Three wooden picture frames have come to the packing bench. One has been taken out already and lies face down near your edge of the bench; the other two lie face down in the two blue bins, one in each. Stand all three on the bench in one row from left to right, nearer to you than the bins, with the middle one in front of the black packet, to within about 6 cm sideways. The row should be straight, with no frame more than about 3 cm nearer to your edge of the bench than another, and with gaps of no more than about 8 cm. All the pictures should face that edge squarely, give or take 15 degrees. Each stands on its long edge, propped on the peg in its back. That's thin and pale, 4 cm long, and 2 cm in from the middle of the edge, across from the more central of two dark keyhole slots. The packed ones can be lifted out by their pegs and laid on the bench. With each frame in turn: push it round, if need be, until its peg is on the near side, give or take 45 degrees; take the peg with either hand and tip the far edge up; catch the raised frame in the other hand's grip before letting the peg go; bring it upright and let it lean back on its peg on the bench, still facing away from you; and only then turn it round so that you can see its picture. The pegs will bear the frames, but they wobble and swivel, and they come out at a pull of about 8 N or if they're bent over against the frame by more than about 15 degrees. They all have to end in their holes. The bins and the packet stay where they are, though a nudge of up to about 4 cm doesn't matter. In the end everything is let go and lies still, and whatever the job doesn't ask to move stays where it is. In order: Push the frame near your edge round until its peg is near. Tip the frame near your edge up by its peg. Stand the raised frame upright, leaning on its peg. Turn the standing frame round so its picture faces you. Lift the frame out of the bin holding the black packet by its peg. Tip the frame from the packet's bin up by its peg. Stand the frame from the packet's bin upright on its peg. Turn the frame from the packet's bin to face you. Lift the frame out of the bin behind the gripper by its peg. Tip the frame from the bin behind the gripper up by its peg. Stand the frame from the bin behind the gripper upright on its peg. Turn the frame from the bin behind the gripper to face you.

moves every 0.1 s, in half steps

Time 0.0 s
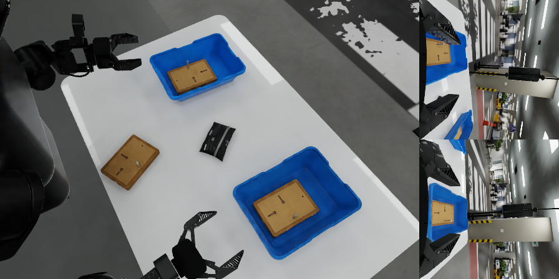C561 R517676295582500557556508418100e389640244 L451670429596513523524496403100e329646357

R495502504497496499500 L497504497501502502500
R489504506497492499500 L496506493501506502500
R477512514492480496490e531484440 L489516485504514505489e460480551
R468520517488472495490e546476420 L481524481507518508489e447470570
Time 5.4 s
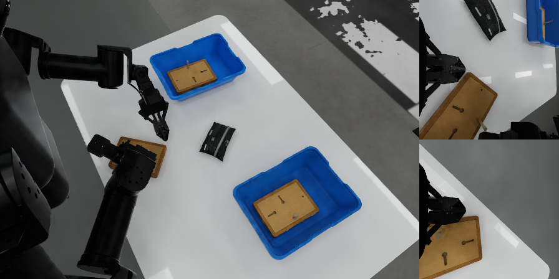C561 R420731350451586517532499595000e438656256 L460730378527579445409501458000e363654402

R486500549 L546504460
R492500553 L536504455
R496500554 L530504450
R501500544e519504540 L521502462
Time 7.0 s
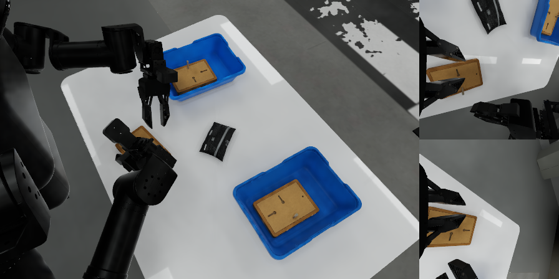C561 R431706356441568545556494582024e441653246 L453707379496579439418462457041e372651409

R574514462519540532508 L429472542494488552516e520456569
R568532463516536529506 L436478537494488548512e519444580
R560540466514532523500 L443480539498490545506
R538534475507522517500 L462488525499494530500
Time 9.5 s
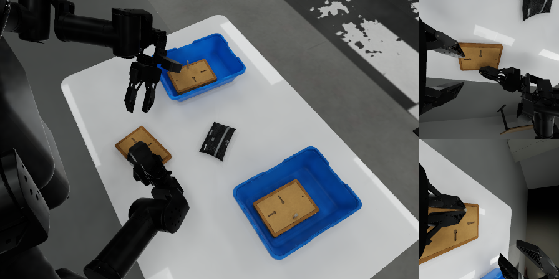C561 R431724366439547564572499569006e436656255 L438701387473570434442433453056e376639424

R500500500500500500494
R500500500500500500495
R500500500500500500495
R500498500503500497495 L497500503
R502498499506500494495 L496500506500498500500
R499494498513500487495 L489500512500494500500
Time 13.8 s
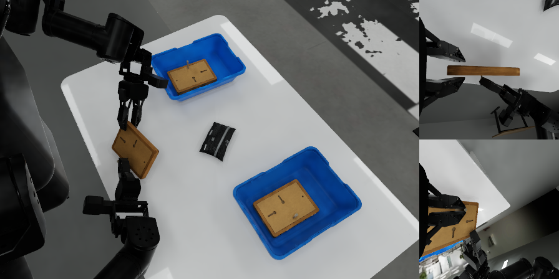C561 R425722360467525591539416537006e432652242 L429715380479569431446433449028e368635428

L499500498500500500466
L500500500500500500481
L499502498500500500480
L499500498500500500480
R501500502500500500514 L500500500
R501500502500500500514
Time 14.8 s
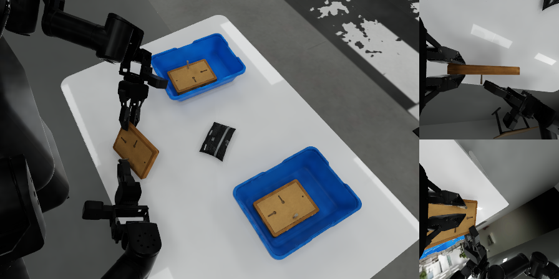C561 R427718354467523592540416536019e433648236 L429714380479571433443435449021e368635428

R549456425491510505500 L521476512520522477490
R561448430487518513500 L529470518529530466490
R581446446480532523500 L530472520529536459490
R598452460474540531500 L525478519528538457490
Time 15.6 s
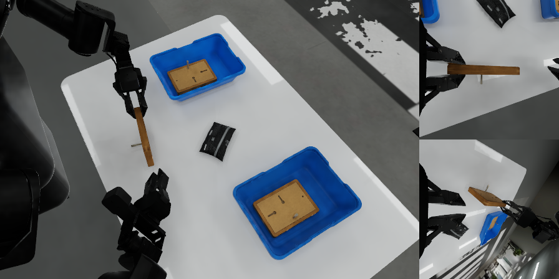C561 R465699337502544590584451523021e425630215 L438709391509594467404500473021e357621436

R605480474474544531506 L501500535511534455490
R606484476478544528500 L503504537509532457490
R602490478479542528500 L499512536506524467490
R603490480479540526500 L497518530504520473490
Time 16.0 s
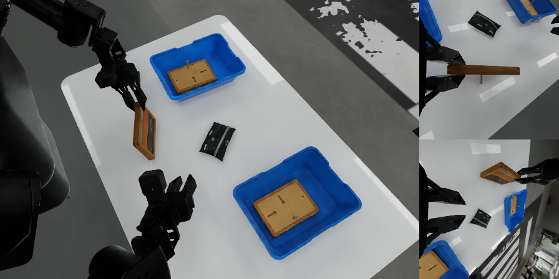C561 R485698332516561577596474501025e423633218 L440710397529590468405529494021e349612438

R603494481480540523500 L497516518502510487490
R604496483482538523500 L495512510501504496490
R605502481481536525505 L501502502499502498530
R612502481479536526505 L501500502500500500530
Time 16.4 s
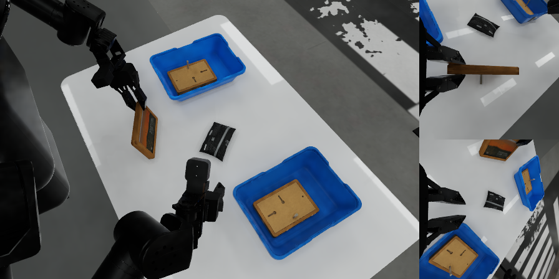C561 R505699327523575562597490477027e435643229 L439712399532589467406533498030e348612438

R615506480478536524505 L500500500500500500527
R617508477476534523500 L501500502500500500513
R612508475476530523500 L501500496504498499500
R609504473477526520500 L501500491508496498500
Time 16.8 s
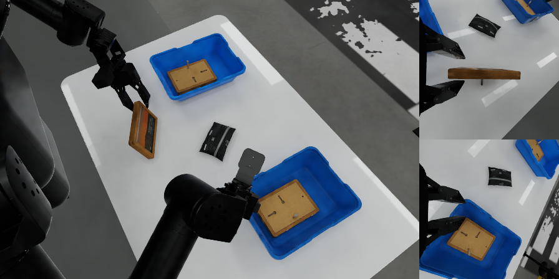C561 R526701322521588543590501456030e458645244 L440712399533589470406534497050e348612438

R595506474478520517500 L496500474514496498500
R582506474480516515500 L493502466521494500500
R573506472477516514500 L494500454521494500500
R567506474477516514500e543498602 L495500451520492498500
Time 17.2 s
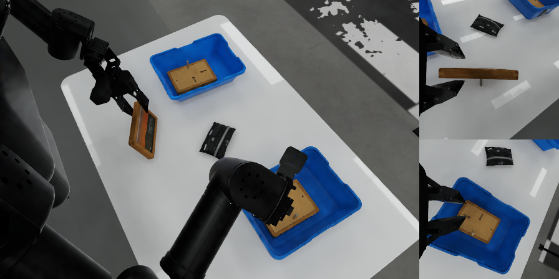C561 R542701317516594530585502447031e474641256 L440712395536593487407536498050e348616436

R563512480474516517500e557478599 L494502454520492498495
R576510474471516516500e573452590 L492502450518492498495
R577504471474512510500 L493502452518492498494
R568504470478510509500 L491504452519492500500e511574450
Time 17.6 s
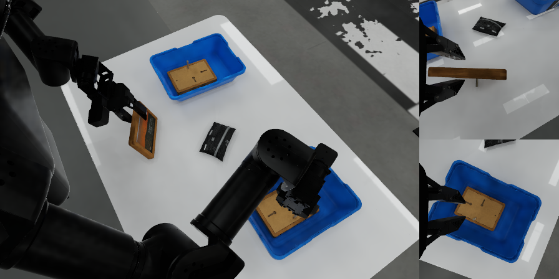C561 R555704313509599512580500440031e484634272 L440712388538592504408538498045e350628430

R548502478483508507500 L490504461513494500500e507558458
R531500484489506506500 L489508472509496501500
R514500491495504504500 L494506494506498500500
R504500494 L498506492
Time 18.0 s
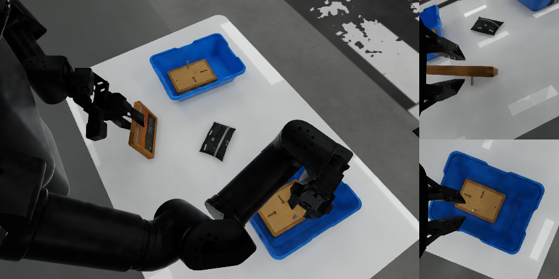C561 R561704311507600506579499438031e489628281 L439713383538592510408539498044e352635424

R501500496e496506506 L496502501
R499502496 L496502501
R494504496
R496504493
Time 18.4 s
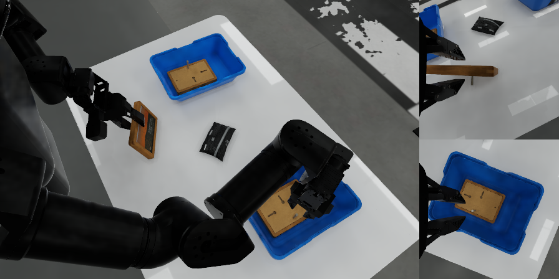C561 R561704311506600506579499438031e489628281 L439713383538592511408539498044e352635424

R500500494
hold
hold
hold
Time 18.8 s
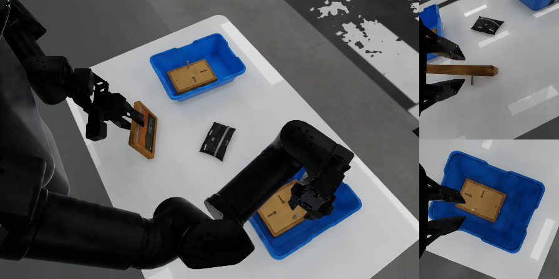C561 R561704310506600506578499438031e489628281 L438713383538592511408538498044e351635424

hold
hold
L500500500500500500460
L500500500500500500460
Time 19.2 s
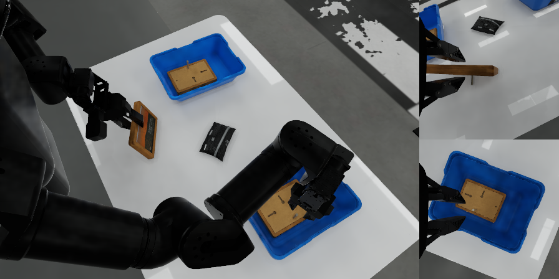C561 R561704310506600506578499438031e489628281 L438713383538592511408538498028e351635424

L500500500500500500465
L500500500500500500481
L504494499501508502481
L507490496499518504480
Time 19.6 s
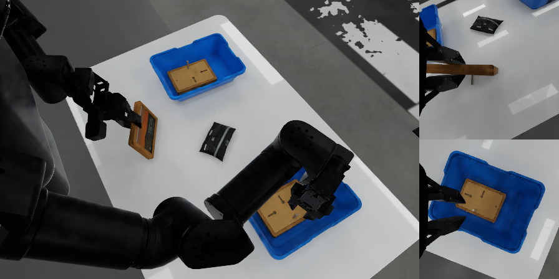C561 R561704310506600506578499438031e489628281 L438713383537592509407537502021e352634426

L517480493501538508490
L528472489502554508490
L537472492504560505490
L539478492506562506490
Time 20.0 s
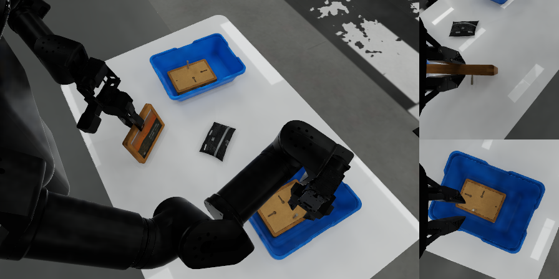C561 R561704310506600506578499438031e489628281 L441710379531595496412530538021e357627432

L537488492508562506490
L541490489506564504490
L537492486506564504490
L537492486507564502490e571508498
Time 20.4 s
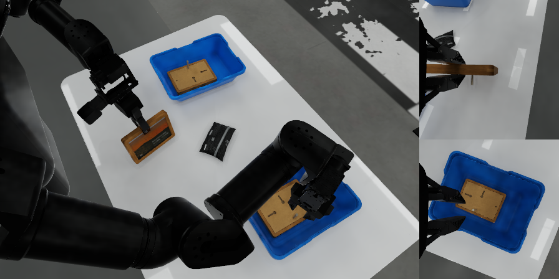C561 R561704310506600506578499438031e489628281 L446709376522597488438524575021e369626435

L534494481506564500490e575510493
L534494481506564500490
L536494480504566501490
L533494479502566499490
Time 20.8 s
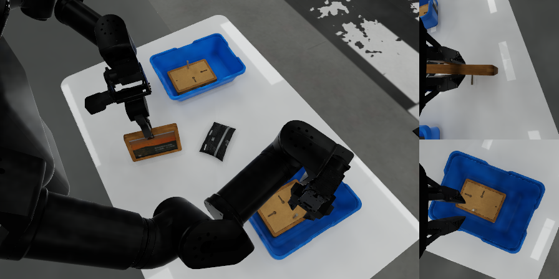C561 R561704310506600506578499438031e489628281 L451708371513597482479521596021e386626433

L532494481501564497490
L530496482502564499490
L530496482500564500490
L530496482499564498490e590488459
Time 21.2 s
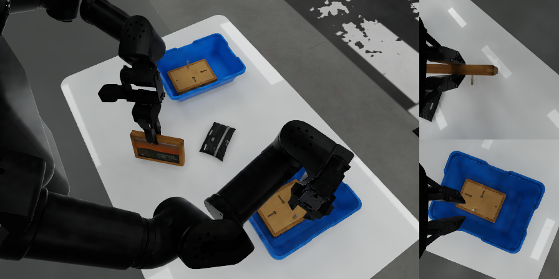C561 R561704310506600506578499438031e489628281 L456709366504597477525521594021e404624428

L529496484500560500490e581484457
L527492479496556501490
L528492483496550501490
L522496484499546503490
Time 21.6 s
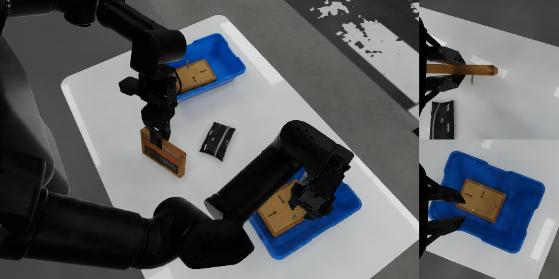C561 R561704310506600506578499438031e489628281 L461709363494597475559524577021e418620420

L522500483499546503490e563438475
L520504483499548503490e563428475
L518508492500542500490
L513512494501534502490
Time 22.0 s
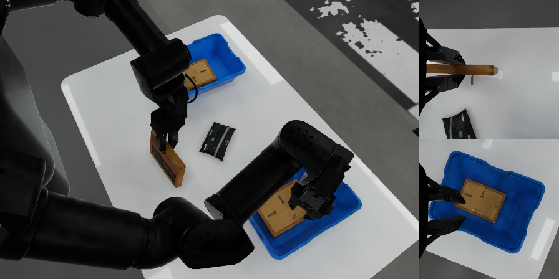C561 R561704310506600506578499438031e489628281 L465710359484596476579527555021e429610415

L508510498501520502490
L508506499502510499490
L504502501502502499540
L504498499500500500540
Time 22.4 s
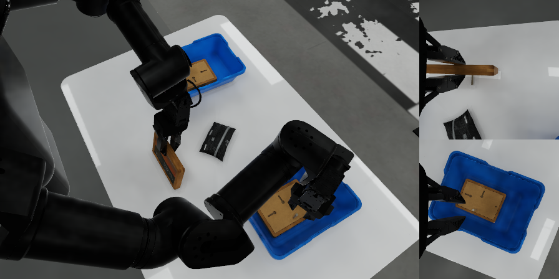C561 R561704310506600506578499438031e489628281 L465712358482596478582527550033e431608412

L502496499500500500540
L503498501500500500524
L502498499500500500511
hold
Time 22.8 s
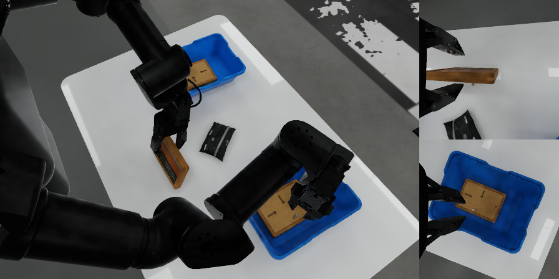C561 R561704310506600506578499438031e489629281 L466712358482596478582527550065e431608412

hold
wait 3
R501502502502494499500 L503486501
R503502501502488499500 L504472505
R507500502504472501500 L509446508
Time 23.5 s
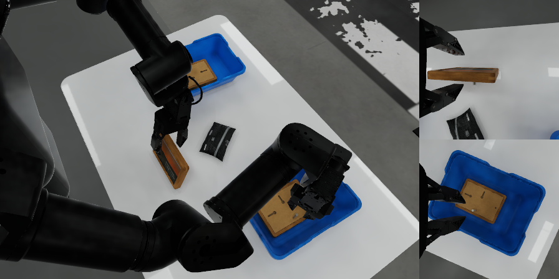C561 R561704311506600508583500444031e488629279 L466708359482596478582527550065e432606413

R510498505506460500500 L508430512
R513498502508448498500 L512438511
R512500505510442497500 L509456508
R513496500510440497500 L501480504
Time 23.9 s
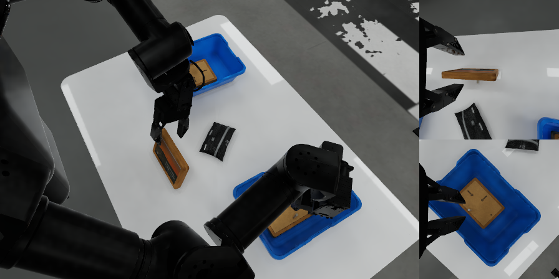C561 R563704313502599515598501479031e488629270 L468697361482596478582527550065e432600415

R510494499510442497500 L501492502
R504486492504446494500
R498484488499448492500 Le503486501
R493488490493450492500 Le503484501
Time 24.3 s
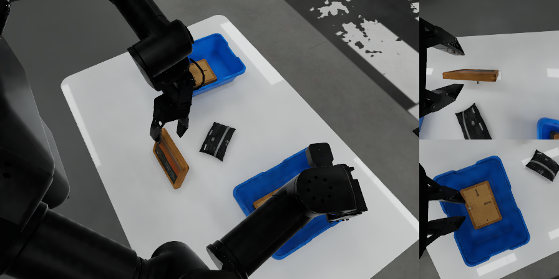C561 R564702312499598518598498518031e489627262 L468697361482596478582527550065e432598415

R491494490489454493500
R494506496488460495500
R503510501489464497500
R508512504492474501500
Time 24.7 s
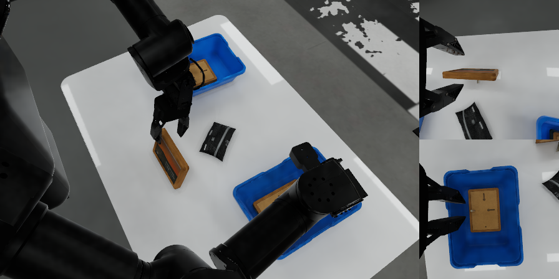C561 R562703311497599510589498545031e490625261 L468697361482596478582527550065e432598415

R508508504496484501500
R507502502498494501500
hold
hold
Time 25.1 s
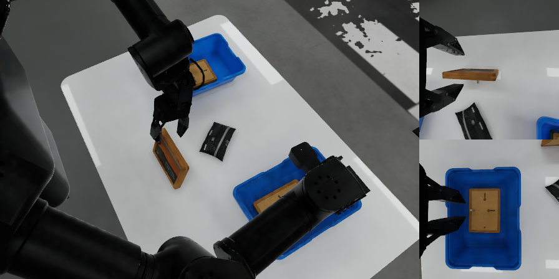C561 R563704311496600508587499549031e491624264 L468697361482596478582527550065e432597415

hold
hold
R501512502
R501526502
R499552503
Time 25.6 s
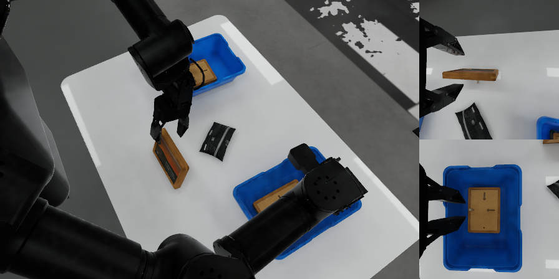C561 R563708312497600508587499549031e491624266 L468697361482596478582527550065e432597415

R499570503
R494568502
R496554499
R500542500
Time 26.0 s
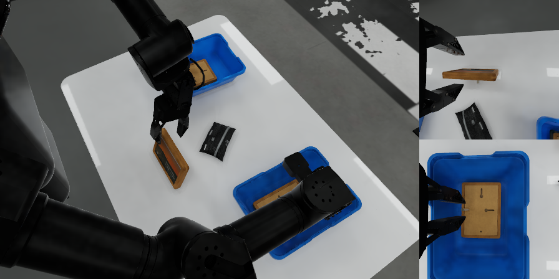C561 R563720313497600508587499549031e491625274 L468697361482596478582527550065e432597415

R498538501
R497528499e499500523
R499518498
R502508499499502498469
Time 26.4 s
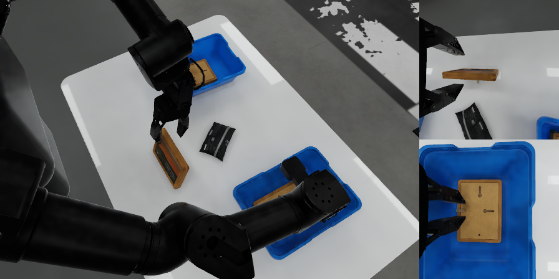C561 R563725313497600508587499549027e492625279 L468697361482596478582527550065e432597415

R503500501499500498469e499502496
R498500501500500500477
R499500498500500500494
R499500498500500500494
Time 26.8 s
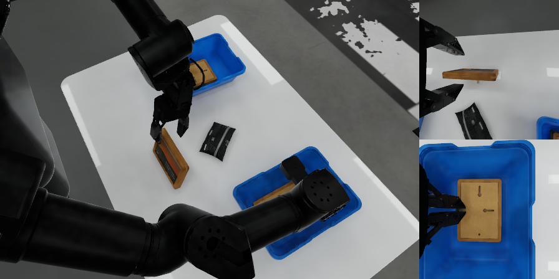C561 R563725313497600508587499549007e491625279 L468697361482596478582527550065e432597415

R500500500500500500494
hold
hold
Re511484494
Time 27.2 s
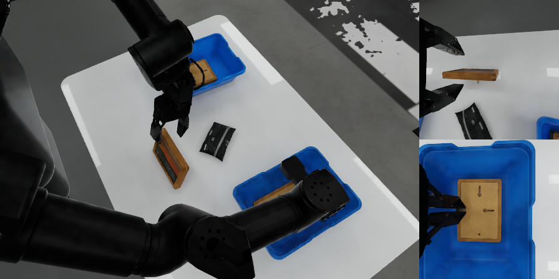C561 R562725314497600509588498548007e492624278 L468697361482596478582527550065e432597415

Re520466491
R503502489495496497494e524456496
R504502486e525452505
R511500482e528446514
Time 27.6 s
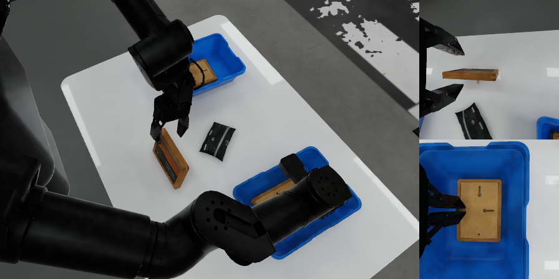C561 R561725316496599510587499550007e495619278 L468697361482596478582527550065e432597415

R512500477e523450518
R514498470495504497494e517462513
R515498468495504497494e511472509
R517498467494504496494
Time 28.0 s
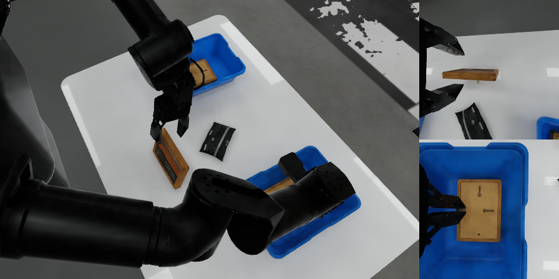C561 R561725316495599510586499551007e497615280 L468697361482596478582527550065e432597415

R517498469494504496494
R517498474497506497494
R517500474497506497494
R517498474499508496494
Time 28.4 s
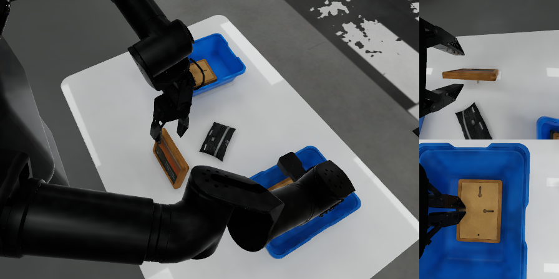C561 R561725316496599509586499551007e497614281 L468697361482596478582527550065e432597415

R517498474499508496494
R514498477
R511498482
R511498482
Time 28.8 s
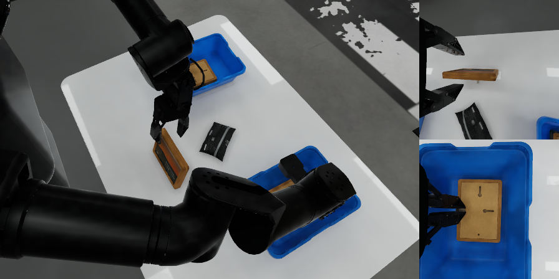C561 R562725314496600509587499550007e497613280 L468697361482596478582527550065e432597415

R510498486
R506498494
R505498496
R503500497
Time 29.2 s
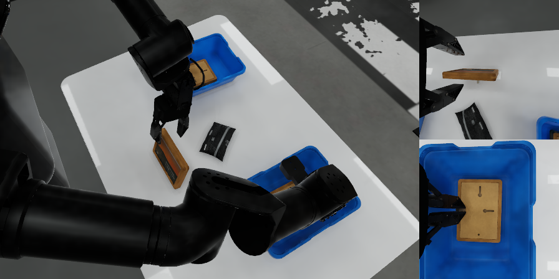C561 R562725313497600508587499549007e498613279 L468697361482596478582527550065e432597415

hold
hold
R502496499 L499498498497498497500
R502492499 L501496497492496496500
R501478502 L501490497483488493500
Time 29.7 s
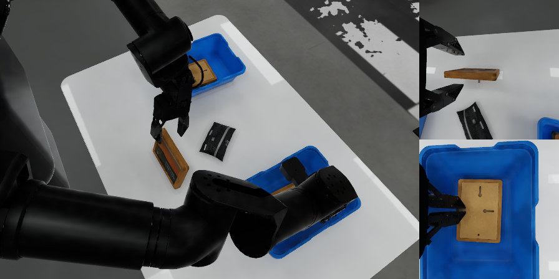C561 R562725312497600508588499548007e498612277 L469696361485595474582527551065e429598418

R502462506 L503484497477482488500
R503436510 L506478498468476485496
R501420510 L508474493461474483500
R497408516 L508474498457470484494
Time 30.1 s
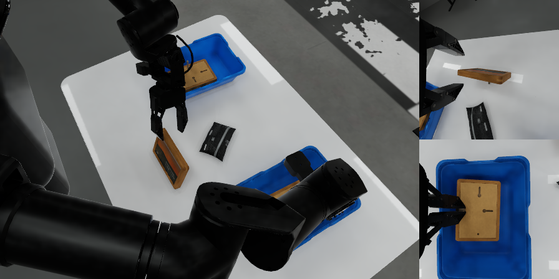C561 R563713311497600507588499548007e501602269 L471692360502587451575531558063e414602431

R492406515503502501494 L506474494455470485495
R476424512503512501494 L506476494454468488494
R463440510504518499494 L506476494455470489500
R435464508502528499494 L507480496455468496494
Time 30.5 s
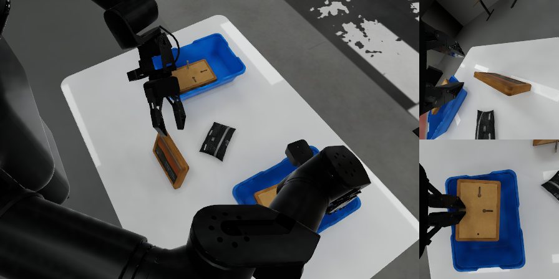C561 R558701310499600507593499536007e501593259 L473686359522566428566545561057e396609439

R421480509503536501494 L509482495455468498495
R407490511503540501494 L510486497456466501494
R408490507502542499494 L508488498458464505495
R408492507503540501494 L507492496459462509494
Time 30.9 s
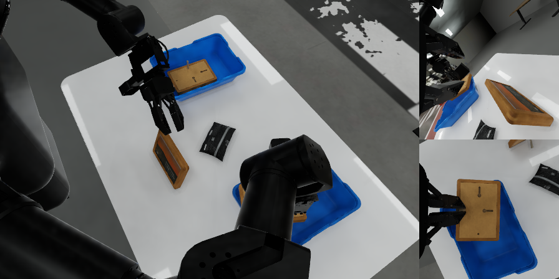C561 R540699309501600507600498506007e499591250 L476682357540541418550565557051e383616440

R411494505504540501494 L507496496461462510495
R424492506504536501494 L504500494464462514494
R431492508503532501494 L503500495466460517495
R442494508502530499494 L499500490469460522494
